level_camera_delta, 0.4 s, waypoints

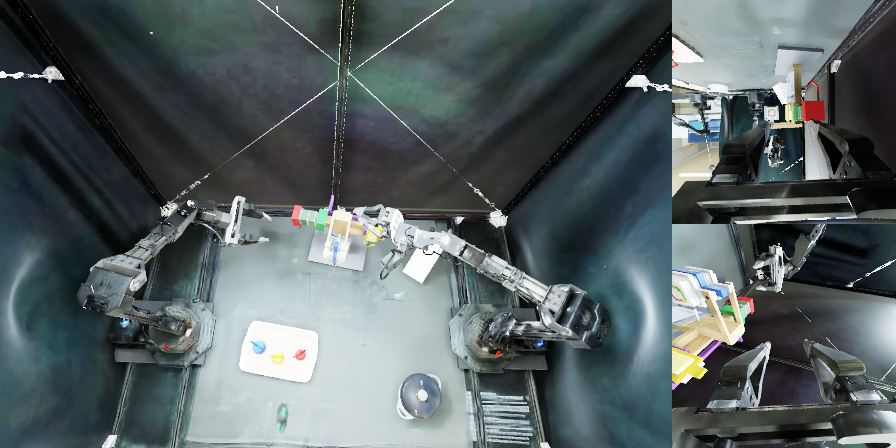R 87 861 442, -89 24 38, -28 -96 -4, 49. L -175 1028 479, 88 48 -4, 4 1 100, 61. Camera 1227, 3 90 44, 100 -3 0

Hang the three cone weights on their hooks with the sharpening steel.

R557519518495490484501 L494503502500498500501
